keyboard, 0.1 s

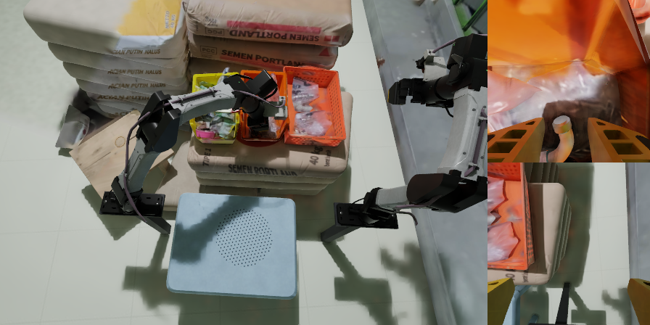R 487 660 488, -1 90 45, 100 2 -3, 94. L 91 875 540, 41 90 13, -1 14 -99, 34. Camera 954, 1 92 40, 100 -2 0

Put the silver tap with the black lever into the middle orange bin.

L> r14
